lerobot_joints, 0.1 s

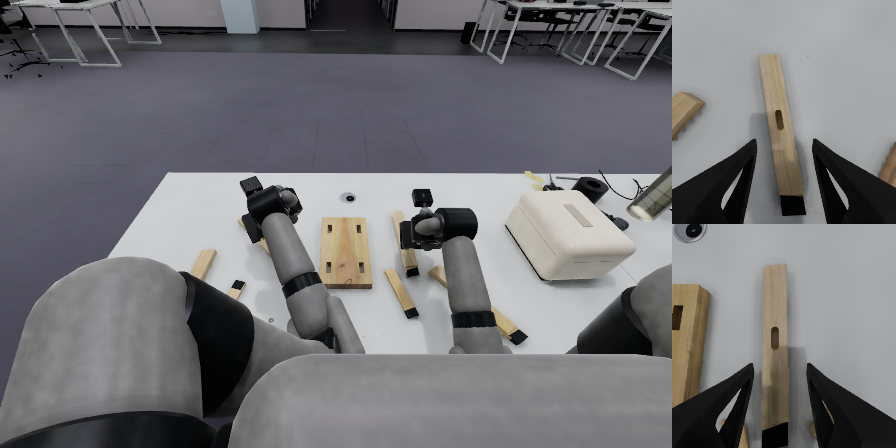R joints 11 0 -7 -123 0 78 6, 538 -148 64, 58 1 -81, 2 -100 0, 52. L joints 9 -28 11 -118 -14 71 19, 552 247 88, 49 32 -81, 55 -83 0, 54. Torso joints 640. Base. Camera 63 61 613, 69 0 -72, 0 -100 0
{"right_j1.pos": 11.0, "right_j2.pos": -0.4, "right_j3.pos": -6.6, "right_j4.pos": -123.1, "right_j5.pos": 0.3, "right_j6.pos": 77.5, "right_j7.pos": 6.2, "right_grip.pos": 58, "left_j1.pos": 9.0, "left_j2.pos": -28.3, "left_j3.pos": 11.3, "left_j4.pos": -118.0, "left_j5.pos": -14.0, "left_j6.pos": 71.1, "left_j7.pos": 19.2, "left_grip.pos": 60, "t1.pos": 639.8, "forward.pos": 0.0, "left.pos": 0.0, "turn_left.pos": 0.0}

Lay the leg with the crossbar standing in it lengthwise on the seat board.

{"right_j1.pos": 11.0, "right_j2.pos": -0.4, "right_j3.pos": -6.8, "right_j4.pos": -123.1, "right_j5.pos": 0.3, "right_j6.pos": 77.5, "right_j7.pos": 6.2, "right_grip.pos": 59, "left_j1.pos": 9.1, "left_j2.pos": -31.9, "left_j3.pos": 12.8, "left_j4.pos": -116.2, "left_j5.pos": -16.8, "left_j6.pos": 68.6, "left_j7.pos": 19.2, "left_grip.pos": 61, "t1.pos": 639.8, "forward.pos": -0.1, "left.pos": 0.0, "turn_left.pos": 0.0}
